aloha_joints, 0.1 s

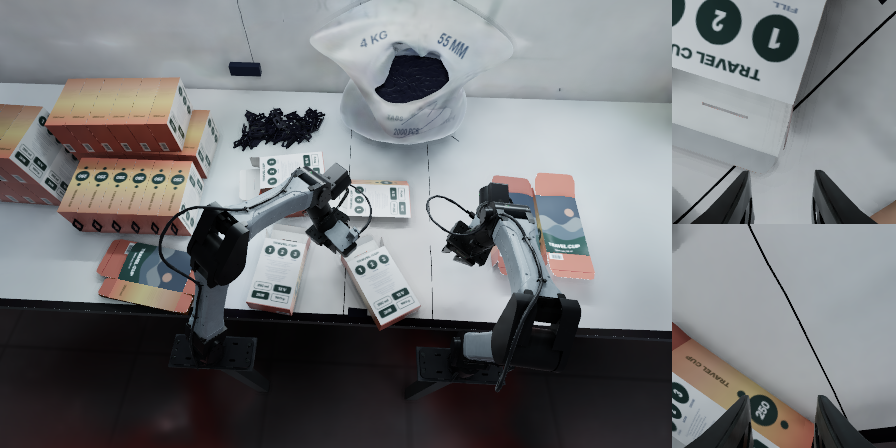R joints -5 79 60 -64 -16 26, 252 -283 124, 14 27 -95, -48 -82 -31, 33. L joints -39 116 95 -65 22 94, 272 7 96, -19 -33 -93, -72 68 -9, 32. Camera -171 -16 987, 49 3 -87, 5 -100 -1
[-0.689, 2.030, 1.660, -1.136, 0.383, 1.649, 0.32, -0.087, 1.371, 1.042, -1.115, -0.286, 0.460, 0.33]

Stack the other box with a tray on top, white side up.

[-0.697, 2.038, 1.687, -1.154, 0.420, 1.663, 0.33, -0.087, 1.371, 1.042, -1.115, -0.286, 0.460, 0.33]
